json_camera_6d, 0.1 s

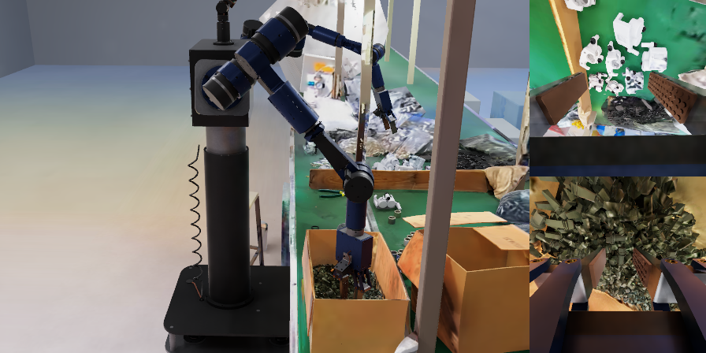R 215 305 1423, 0 94 34, -64 -26 72, 37. L 533 -192 2402, 32 90 30, -14 -27 95, 74. Base. Camera 860, 0 -94 -34
{"right": {"position": [0.215, 0.305, 1.423], "rotation": [-0.768, 0.216, -0.604, -0.641, -0.262, 0.721], "gripper": 0.037}, "left": {"position": [0.533, -0.192, 2.402], "rotation": [-0.936, 0.349, -0.040, -0.141, -0.267, 0.953], "gripper": 0.074}, "base": [0.000, 0.000, 0.000]}

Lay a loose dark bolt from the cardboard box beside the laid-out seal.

{"right": {"position": [0.215, 0.308, 1.424], "rotation": [-0.768, 0.216, -0.603, -0.641, -0.262, 0.722], "gripper": 0.036}, "left": {"position": [0.533, -0.192, 2.402], "rotation": [-0.936, 0.349, -0.040, -0.141, -0.267, 0.953], "gripper": 0.075}, "base": [0.000, 0.000, -0.001]}
